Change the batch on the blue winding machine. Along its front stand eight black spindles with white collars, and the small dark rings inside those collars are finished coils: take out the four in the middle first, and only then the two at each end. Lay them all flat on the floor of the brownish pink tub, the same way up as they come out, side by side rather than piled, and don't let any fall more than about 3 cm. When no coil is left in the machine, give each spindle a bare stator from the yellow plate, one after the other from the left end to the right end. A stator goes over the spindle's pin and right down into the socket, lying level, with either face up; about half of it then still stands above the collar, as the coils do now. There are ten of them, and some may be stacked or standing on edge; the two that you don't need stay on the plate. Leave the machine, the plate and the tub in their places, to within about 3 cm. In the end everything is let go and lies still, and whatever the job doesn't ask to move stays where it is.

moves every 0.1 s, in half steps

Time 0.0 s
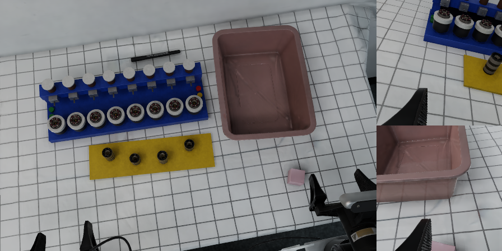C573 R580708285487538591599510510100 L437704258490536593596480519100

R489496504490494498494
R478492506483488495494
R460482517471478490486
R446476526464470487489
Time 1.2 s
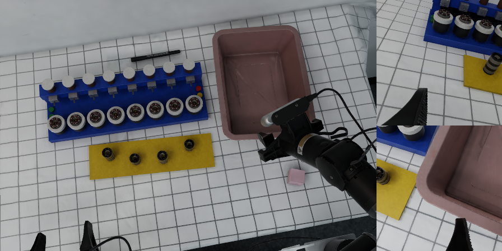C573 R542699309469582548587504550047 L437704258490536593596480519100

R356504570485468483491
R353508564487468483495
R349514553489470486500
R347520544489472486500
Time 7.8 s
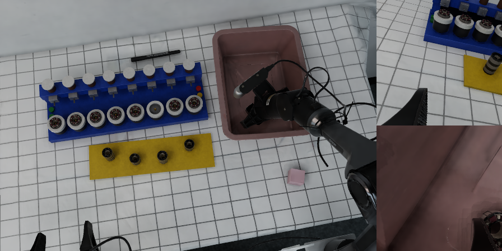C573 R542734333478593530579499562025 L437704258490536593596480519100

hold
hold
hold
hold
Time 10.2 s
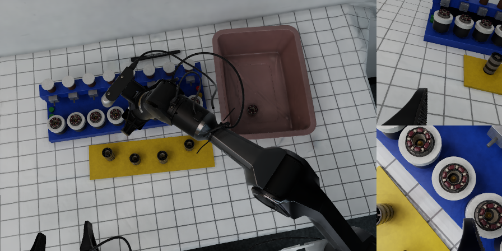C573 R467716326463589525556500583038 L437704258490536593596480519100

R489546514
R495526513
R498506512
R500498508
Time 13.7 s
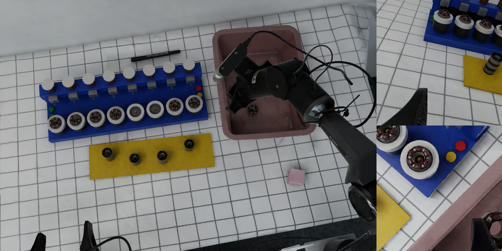C573 R529710335468591527564500577025 L437704258490536593596480519100

R559596521505500505490
R526610513505500505490
R504604511
R498592508
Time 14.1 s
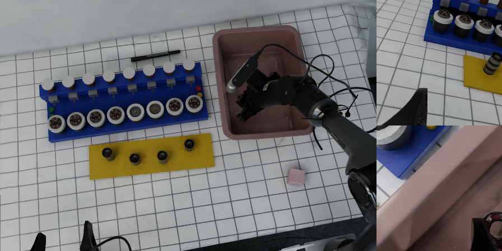C573 R535727336466590528563500578025 L437704258490536593596480519100

R497564507
R498546508
R499528506
R499516506
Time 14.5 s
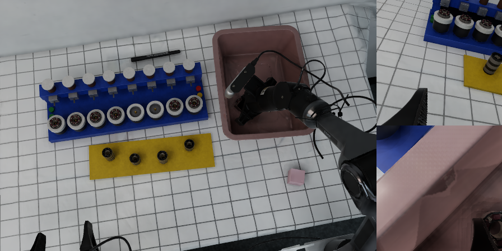C573 R535733337465589528563500578025 L437704258490536593596480519100

R499510504
R499508504
R499508504
R500508502
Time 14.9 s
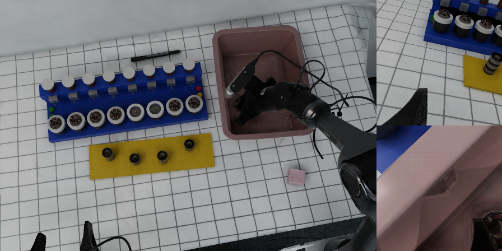C573 R534734337465589529563500577025 L437704258490536593596480519100

R500506502
hold
hold
hold
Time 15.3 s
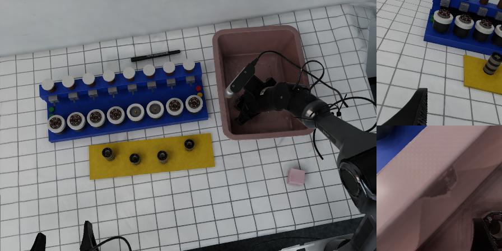C573 R534734337465589529564500577025 L437704258490536593596480519100

hold
hold
R500500500500500500514
R500500500500500500509
R500482500
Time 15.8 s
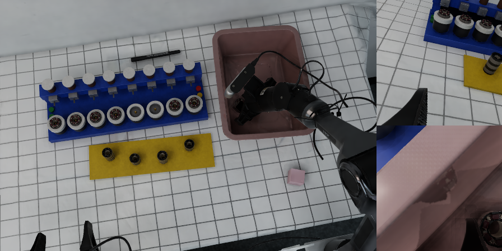C573 R534734337465589529564500577034 L437704258490536593596480519100

R500464500
R500424500
R500384502
R474358497
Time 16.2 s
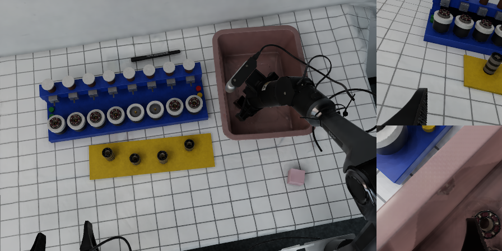C573 R534724337465589529564500577034 L437704258490536593596480519100

R453354491
R408388480502496502500
R377424472503494505500
R356458466503492505500
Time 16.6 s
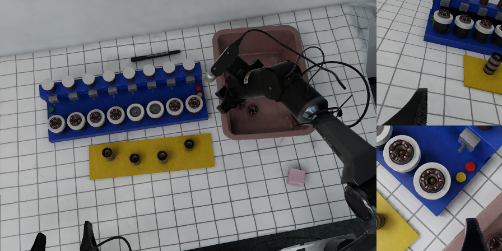C573 R518707335462587530561500579034 L437704258490536593596480519100

R350480467503492505500
R349492469504494503500
R351494471503494505500
R350492473503494505505
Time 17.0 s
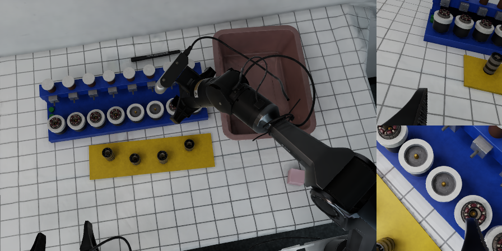C573 R491706330457585529557500582035 L437704258490536593596480519100

R350490473503494505505
R350492473505494505500
R352494474505494505500
R379524485
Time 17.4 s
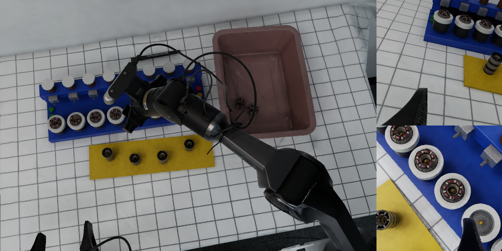C573 R464707325452583529552500585038 L437704258490536593596480519100

R407554494
R449564502
R478562510
R496540511
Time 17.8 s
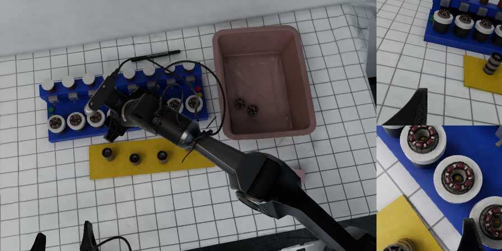C573 R455719324454584527552501586038 L437704258490536593596480519100

R498520512
R498504510506502503500
R500496508
R505498505
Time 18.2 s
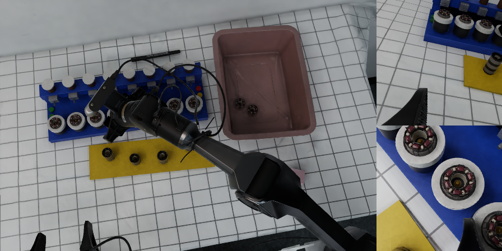C573 R454721325452583529552500586038 L437704258490536593596480519100

R505498505
R506498503
R506496503
R506498503
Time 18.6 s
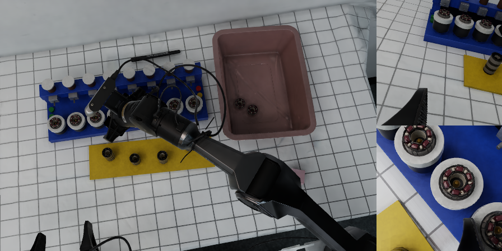C573 R454721325452583530552499585038 L437704258490536593596480519100

R506498503
R504498501
R504498501
hold
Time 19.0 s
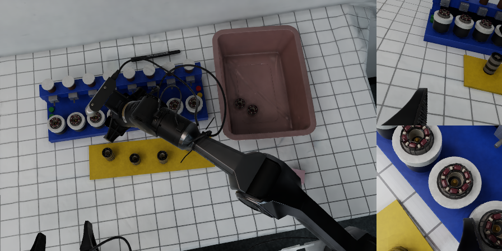C573 R454721325453583530552499585038 L437704258490536593596480519100

hold
hold
hold
R500498502500500500476
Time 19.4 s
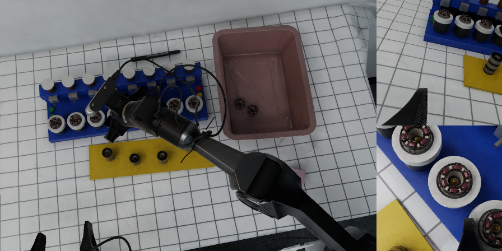C573 R454721325453583530552499585038 L437704258490536593596480519100

R500498502500500500476
R500498502500500500488
R496498497500500502490
R498498498500500502490
R498498498500500500491
R498478500
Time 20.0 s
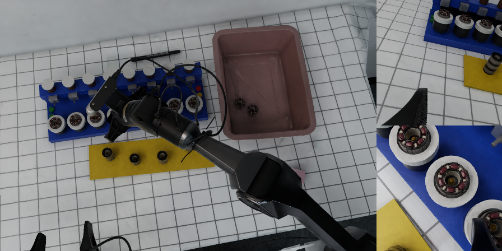C573 R455721326453583530553499585024 L437704258490536593596480519100

R498460500
R516422493
R533396488
R582410508
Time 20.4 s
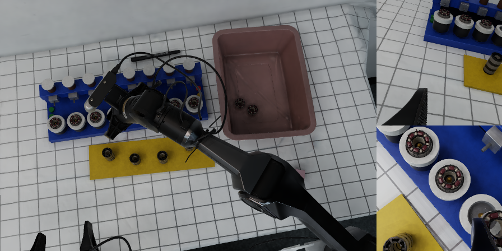C573 R458711324455584529552499585024 L437704258490536593596480519100

R625430530
R653464554
R657482565503502507490
R654488566505502507490
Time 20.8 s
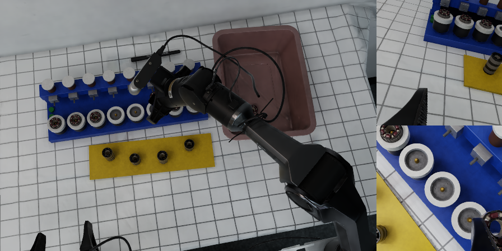C573 R484705332456585528554500584024 L437704258490536593596480519100

R651488562505500507490
R649488561507500505490
R650490559507498505490
R646500558505500505490
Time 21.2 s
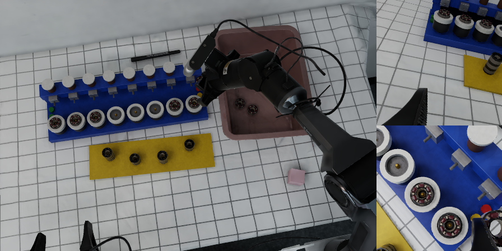C573 R511705341455585528554500584024 L437704258490536593596480519100

R644510558505500505490
R623542548506500503490
R603568538
R559594523
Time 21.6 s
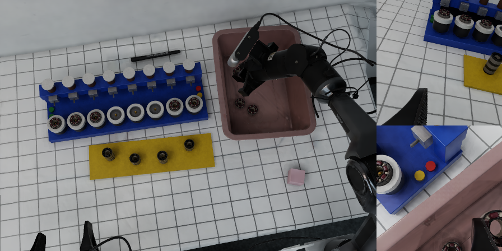C573 R532713349454584530554500584024 L437704258490536593596480519100

R526614515
R504610509
R499594506
R498564508
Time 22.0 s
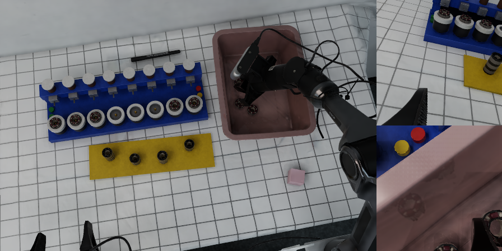C573 R534728349453583529553501585024 L437704258490536593596480519100

R499548506
R499528506
R499516504
R500510502
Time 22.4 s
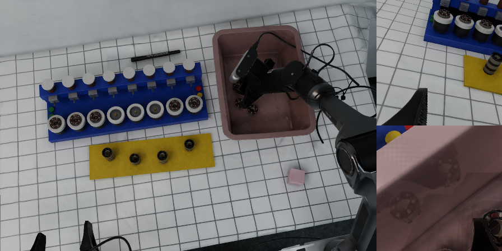C573 R534733349453583530553500585024 L437704258490536593596480519100

R500508502
R500508502
R500508500
R500508500
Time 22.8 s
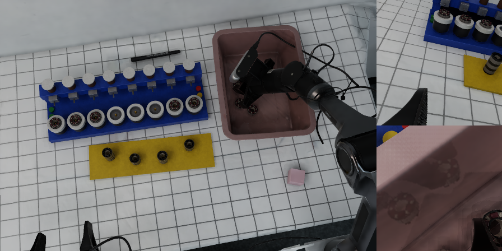C573 R534733350453583531554500584024 L437704258490536593596480519100

R500506500
hold
hold
hold
hold
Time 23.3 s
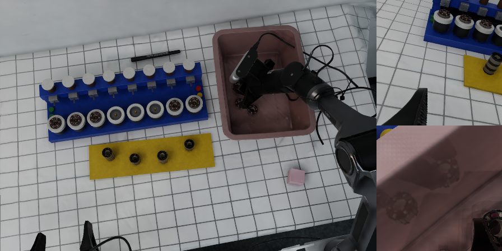C573 R534734350453583531554500584024 L437704258490536593596480519100

R500500500500500500514
R500498500500500500510
R500480500500500500505
R500464500
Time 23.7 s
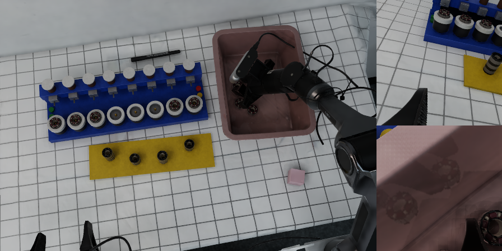C573 R534734350453583531555500584034 L437704258490536593596480519100

R500422500
R500380502
R472356495
R448352484
